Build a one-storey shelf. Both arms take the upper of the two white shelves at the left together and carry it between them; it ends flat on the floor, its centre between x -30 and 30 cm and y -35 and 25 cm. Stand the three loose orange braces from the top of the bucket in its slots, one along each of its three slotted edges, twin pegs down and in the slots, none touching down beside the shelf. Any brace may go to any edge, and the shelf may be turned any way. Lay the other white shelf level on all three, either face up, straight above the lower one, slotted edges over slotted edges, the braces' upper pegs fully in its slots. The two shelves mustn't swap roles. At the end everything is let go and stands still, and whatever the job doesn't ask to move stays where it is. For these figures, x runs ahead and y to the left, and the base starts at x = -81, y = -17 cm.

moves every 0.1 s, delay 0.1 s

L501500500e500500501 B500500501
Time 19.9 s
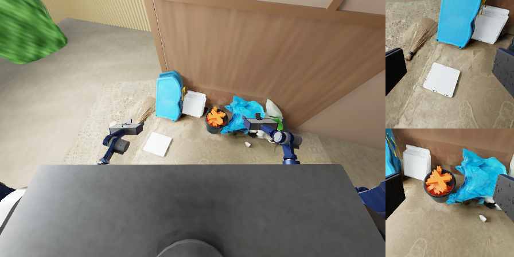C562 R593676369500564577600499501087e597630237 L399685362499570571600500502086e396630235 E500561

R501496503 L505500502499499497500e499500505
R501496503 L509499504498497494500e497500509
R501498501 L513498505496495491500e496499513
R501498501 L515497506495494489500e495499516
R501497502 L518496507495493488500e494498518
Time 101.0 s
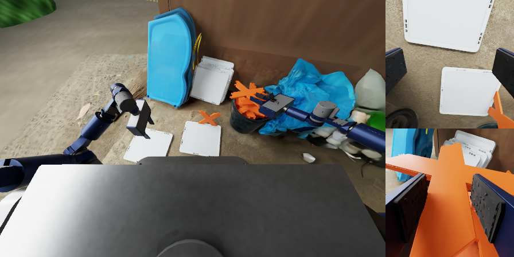C562 R591642379448535578583500556041e660578263 L439661330505600500508499600086e394615282 E500561

B489511520
B490511520
B494513520
B498515520
B502517520
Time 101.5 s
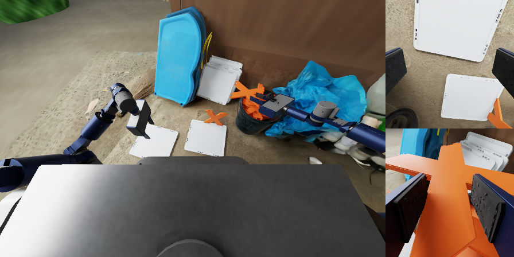C562 R587641380448535578583500556041e657577265 L436660331505600500508499600086e391614283 E500561

B504518520
B505518520
B505517520
B506517520
B506517520
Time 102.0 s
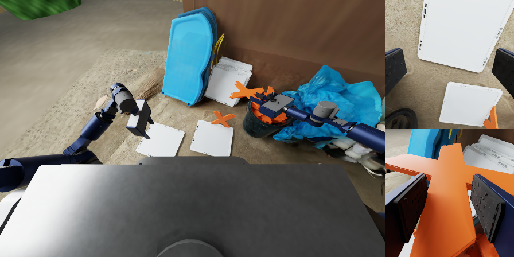C561 R590642382448535578583500556041e659577266 L438660333505600500508499600086e393615286 E500561

B507517520
B507517520
B507517520
B507517519
B506517519
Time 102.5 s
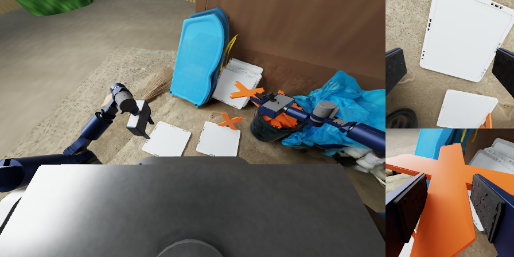C561 R590641381448535578583500555041e659576265 L438659333505600500509499600086e392614286 E500561

B506517519
B506517520
B507517520
B507517520
B507517520
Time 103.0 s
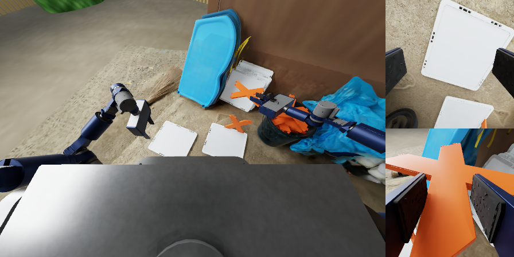C562 R589641383447535577583500556041e659577268 L438660333505600500507499600086e393614285 E500561

B507517520
B507517520
B507517520
B507517519
B506517519
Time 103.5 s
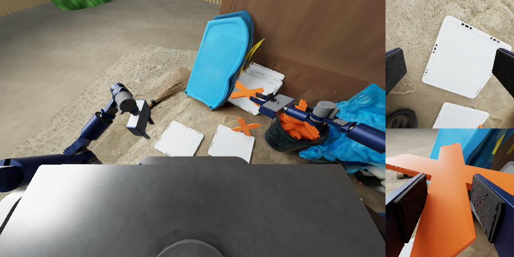C561 R595644381448535578583500556041e665579265 L444662332505600500508499600086e398617284 E500561

B506517519
B506517520
B506517520
B506517520
B506517520
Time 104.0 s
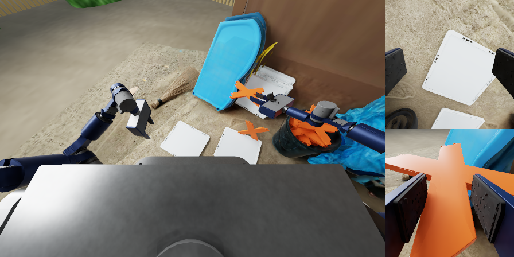C561 R588643385447535577582500557041e659579271 L437662334505600500506499600086e393616286 E500561

B506518520
B504513514
B502508508
hold
hold
